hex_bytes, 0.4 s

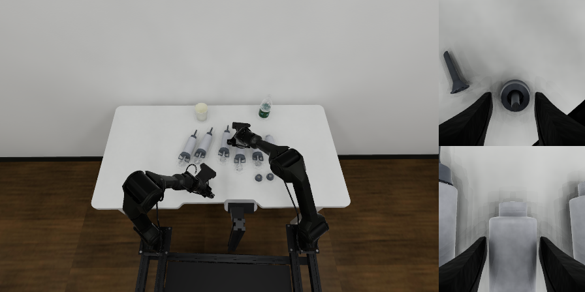R 112 1054 610, 4 95 32, 100 -1 -9, 50. L -61 1049 379, 24 94 23, 75 -3 -66, 43. Camera 1079, 0 87 50, 100 0 0

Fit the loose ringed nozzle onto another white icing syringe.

88480266480F8147EDAF48047FC8028087FC8029A1
